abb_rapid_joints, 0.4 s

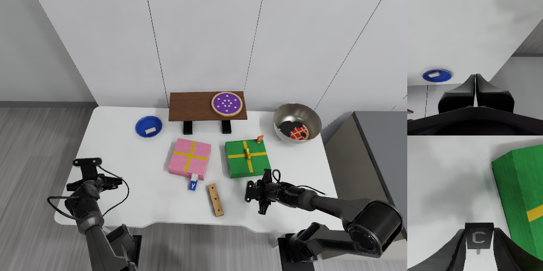R joints 36 77 -18 -32 7 -13, 203 -172 78, 45 26 -85, 89 -20 41, 25. L joints 35 46 -26 -19 37 38, 203 393 199, 59 21 -78, -18 98 13, 0. Camera -131 37 982, 54 -1 -84, -1 -100 0
T_ROB_R: MoveAbsJ [35.8,77.0,-17.9,-32.3,6.6,-13.1], vmax, fine, tool0;
T_ROB_R: g_MoveTo 24.8;
T_ROB_L: MoveAbsJ [35.4,45.9,-25.6,-19.2,37.0,38.0], vmax, fine, tool0;
T_ROB_L: g_MoveTo 0.0;

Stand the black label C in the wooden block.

T_ROB_R: MoveAbsJ [33.7,80.8,-19.0,-51.0,-12.6,9.9], vmax, fine, tool0;
T_ROB_R: g_MoveTo 0.0;
